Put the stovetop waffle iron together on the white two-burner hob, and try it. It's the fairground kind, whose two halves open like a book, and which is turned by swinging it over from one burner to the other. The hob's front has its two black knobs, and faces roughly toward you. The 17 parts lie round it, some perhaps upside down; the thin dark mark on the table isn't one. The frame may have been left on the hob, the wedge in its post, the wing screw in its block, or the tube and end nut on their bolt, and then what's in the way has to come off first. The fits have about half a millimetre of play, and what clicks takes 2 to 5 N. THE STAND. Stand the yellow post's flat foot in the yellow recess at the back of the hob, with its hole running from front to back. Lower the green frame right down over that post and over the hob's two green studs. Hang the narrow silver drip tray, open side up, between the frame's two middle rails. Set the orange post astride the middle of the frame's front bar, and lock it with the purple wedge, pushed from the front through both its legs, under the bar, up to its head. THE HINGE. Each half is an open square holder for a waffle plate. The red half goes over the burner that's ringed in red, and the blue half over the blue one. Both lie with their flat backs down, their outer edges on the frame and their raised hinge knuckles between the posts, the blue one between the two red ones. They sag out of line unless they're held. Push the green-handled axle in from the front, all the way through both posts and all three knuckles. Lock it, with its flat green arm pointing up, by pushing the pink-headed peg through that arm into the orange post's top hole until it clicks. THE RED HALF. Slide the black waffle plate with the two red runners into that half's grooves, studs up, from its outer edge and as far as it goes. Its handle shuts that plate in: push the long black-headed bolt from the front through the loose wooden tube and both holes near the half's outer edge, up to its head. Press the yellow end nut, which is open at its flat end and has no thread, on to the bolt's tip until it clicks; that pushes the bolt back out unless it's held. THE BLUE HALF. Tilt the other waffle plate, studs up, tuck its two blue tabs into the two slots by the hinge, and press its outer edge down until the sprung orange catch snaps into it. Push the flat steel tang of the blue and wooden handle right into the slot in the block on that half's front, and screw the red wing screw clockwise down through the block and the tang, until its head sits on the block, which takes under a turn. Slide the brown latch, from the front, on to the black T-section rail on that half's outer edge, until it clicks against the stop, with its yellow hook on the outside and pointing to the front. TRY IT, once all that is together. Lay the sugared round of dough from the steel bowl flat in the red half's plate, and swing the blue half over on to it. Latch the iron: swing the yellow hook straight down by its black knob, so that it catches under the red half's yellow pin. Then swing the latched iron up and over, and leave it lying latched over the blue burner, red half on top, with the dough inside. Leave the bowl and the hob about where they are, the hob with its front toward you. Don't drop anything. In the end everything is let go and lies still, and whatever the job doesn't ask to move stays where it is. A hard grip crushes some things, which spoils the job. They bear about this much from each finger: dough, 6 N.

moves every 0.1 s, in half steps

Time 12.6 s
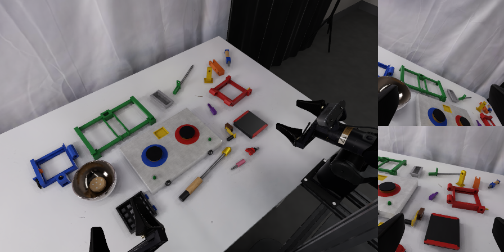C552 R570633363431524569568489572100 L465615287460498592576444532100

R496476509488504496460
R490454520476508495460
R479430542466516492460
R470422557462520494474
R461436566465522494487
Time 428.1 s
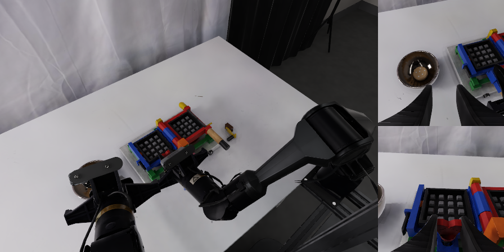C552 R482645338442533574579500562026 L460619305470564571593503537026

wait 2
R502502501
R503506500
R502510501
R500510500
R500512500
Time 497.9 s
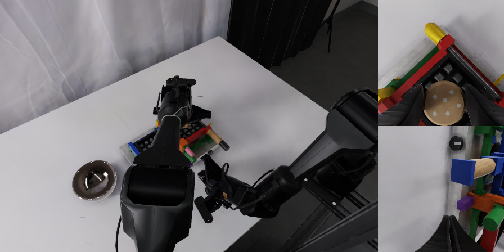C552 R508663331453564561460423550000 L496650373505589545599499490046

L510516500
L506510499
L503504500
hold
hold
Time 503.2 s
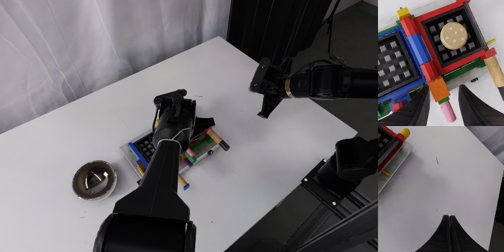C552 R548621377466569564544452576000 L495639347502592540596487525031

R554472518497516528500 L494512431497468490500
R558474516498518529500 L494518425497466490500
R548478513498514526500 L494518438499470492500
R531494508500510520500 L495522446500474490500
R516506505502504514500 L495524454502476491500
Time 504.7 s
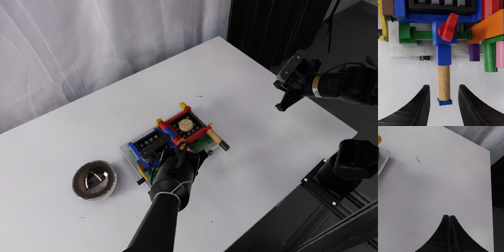C552 R562620380463562569564463568000 L492650323496594535579482559031

R496498499 L501508496
R497498500
hold
L503498502
hold
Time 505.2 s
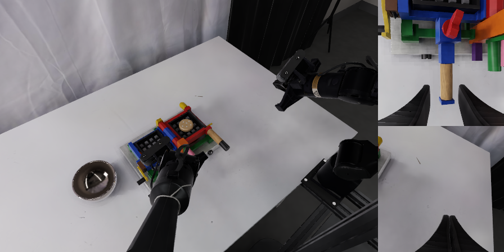C552 R561620380462562569563463568000 L492651322496593536578481560031

hold
hold
hold
hold
L502516507499498502500
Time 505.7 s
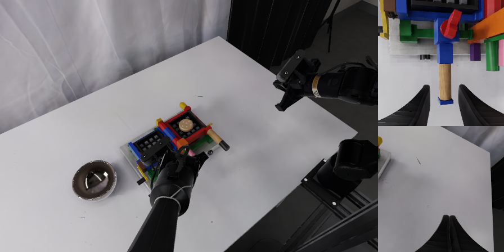C552 R561620380462562569563463568000 L493651322496593537578480559031

L503528512498496503500
L502532514
L499534512
L500530510
L501528508
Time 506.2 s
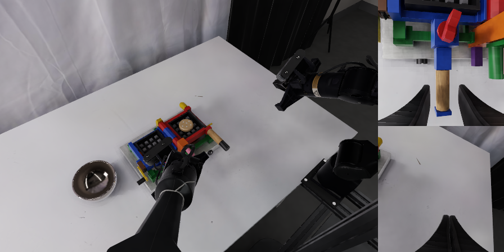C552 R561620380462562569564463568000 L493655325494593537578481560031

L499524504
L498522503
L498524503
L495526504
L494528505
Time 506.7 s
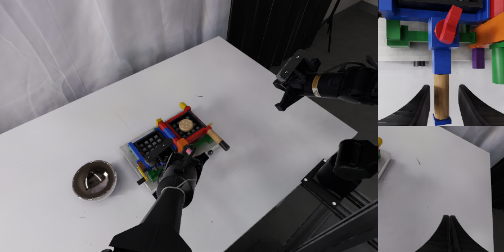C552 R561620380462562569563463568000 L493658326495593537578481560031

L493522502
L494516501
L496512499
L494510498
L494510498
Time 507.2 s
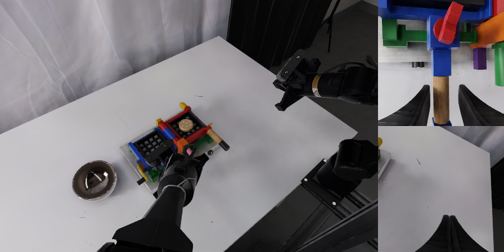C552 R561620380462562569563463568000 L493660326495593537578481559031

L496508499
L496504499
hold
hold
hold
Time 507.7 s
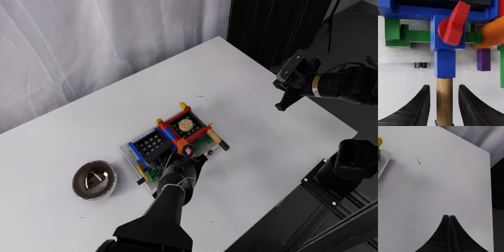C552 R561620380462562569563463568000 L493660326494593536578482560031

hold
L500500500499500502476
L500500500499498502476
L500500500500500500489
L501500498500500500492
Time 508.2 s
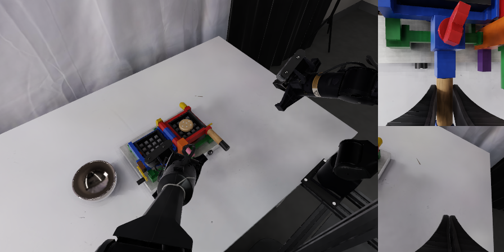C552 R561620380462562569563463568000 L492660326494593536578482560016

L503500500500500500492
L503500500500500500492
L498486499501502498490
L495472496501502496490
L500452497
L504434501
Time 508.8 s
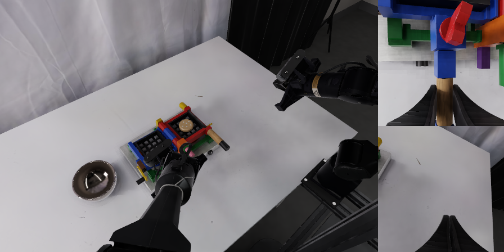C552 R561620380462562569563463568000 L493658325495594534578482560016

L510424510503502500490
L516420515
L526424522
L534426531507502500490
L546432539508502499490
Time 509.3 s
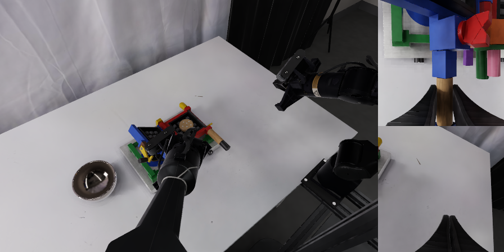C552 R561620380462562569563463568000 L494649326494595531578485561016

L551436546508502499490
L556452549507504500490
L560466550507504500490
L560484550507504500490
L558496546
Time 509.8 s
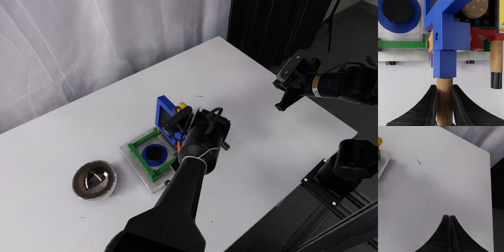C552 R561620380462562569563463568000 L506640336494594534578483560016

L552512541
L547520538
L529514522
L521518518499500502490
L518518516
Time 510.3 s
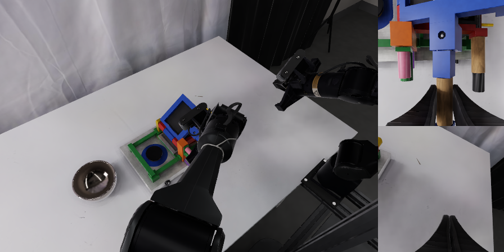C552 R561620380462562569563463568000 L514645342494594534579484559016

L520520517
L512512514
L508510509
L506508509
L506506509
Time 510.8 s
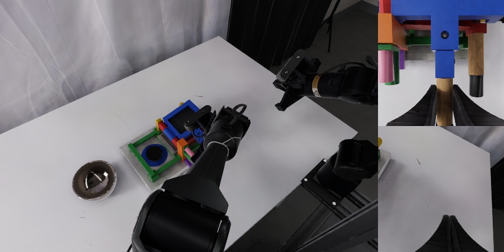C552 R561620380462562569563463568000 L516650344494594533579485559016

L504508508
L504506508
L504506508
L502502507
L504498505
